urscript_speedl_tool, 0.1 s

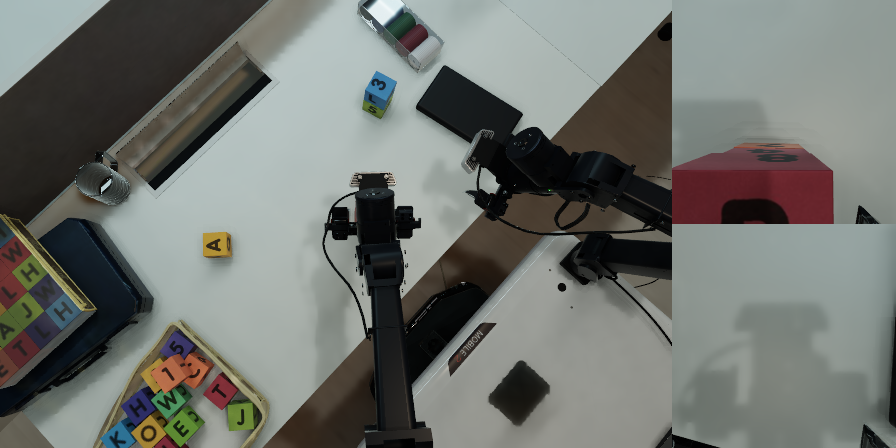R 280 911 238, -43 87 23, 48 0 88, 75. L 67 927 169, -1 88 48, 100 0 2, 75. Camera 1059, 0 99 16, 100 0 0

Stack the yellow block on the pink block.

speedl(in_tool([0.000, 0.000, 0.000, 0.00, 0.00, 0.00]), a=5) # right
rq_move(34) # right
speedl(in_tool([-0.010, -0.006, -0.132, 0.01, -0.04, 0.00]), a=5) # left
rq_move(35) # left
